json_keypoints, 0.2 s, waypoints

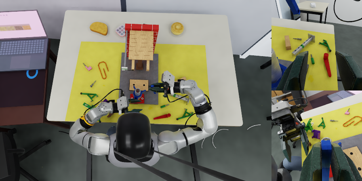R 251 -80 241, 10 94 -34, 95 -19 -23, 10. L 182 -28 173, 12 -98 -14, -99 -13 6, 38. Camera -5 0 1024, 30 -1 -96, 0 -100 1
{"right": {"points": [239.0, -191.8, 281.3, 236.8, -76.8, 244.3, 265.3, -82.4, 237.3]}, "left": {"points": [167.9, 89.8, 189.2, 153.5, -31.9, 174.4, 210.7, -24.4, 170.7]}}

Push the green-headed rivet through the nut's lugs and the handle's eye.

{"right": {"points": [251.1, -206.8, 290.4, 263.9, -102.1, 232.4, 282.5, -108.4, 228.6]}, "left": {"points": [168.1, 70.0, 204.2, 151.9, -46.3, 166.0, 209.7, -39.4, 165.0]}}
